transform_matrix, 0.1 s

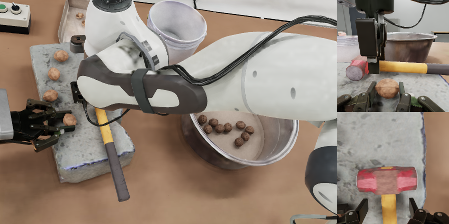R 432 -40 121, 1 -1 -100, 22 -98 1, 70. L 382 36 111, 23 -96 -16, -97 -24 1, 40. Camera -18 11 847, 49 -28 -83, -12 -96 25
right matrix: 0.976 0.219 0.011 0.432 0.219 -0.976 -0.008 -0.040 0.009 0.010 -1.000 0.121; gripper: 0.070
left matrix: 0.044 -0.972 0.233 0.382 -0.153 -0.237 -0.959 0.036 0.987 0.006 -0.159 0.111; gripper: 0.040

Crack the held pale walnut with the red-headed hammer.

right matrix: 0.978 0.208 -0.006 0.429 0.208 -0.978 0.002 -0.040 -0.005 -0.003 -1.000 0.117
left matrix: 0.046 -0.970 0.239 0.385 -0.173 -0.243 -0.954 0.036 0.984 0.002 -0.179 0.105; gripper: 0.000
